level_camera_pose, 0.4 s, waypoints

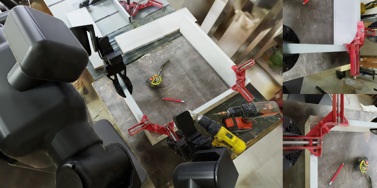R 127 806 181, -24 89 40, 86 0 51, 29. L -66 846 388, 37 69 -62, -86 0 -51, 19. Camera 950, 0 91 41, 100 0 0
R532702295476589540586500551029 L484712347537569438414500449019

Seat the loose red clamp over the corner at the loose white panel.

R532703295476589540586500551000 L483712347537569438414500449000
